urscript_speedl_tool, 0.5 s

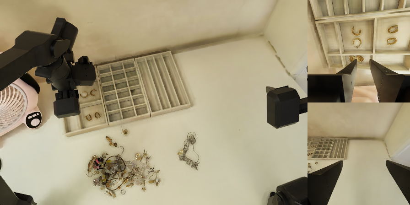R 264 432 272, -21 64 74, 96 0 27, 86. L -239 663 391, -5 99 13, 20 14 -97, 24. Camera 721, 0 88 48, 100 0 0

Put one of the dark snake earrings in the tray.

speedl(in_tool([0.000, 0.000, 0.000, 0.00, 0.00, 0.00]), a=5) # right
rq_move(0) # right
speedl(in_tool([0.207, 0.165, -0.028, -0.08, 0.05, 0.81]), a=5) # left
rq_move(133) # left
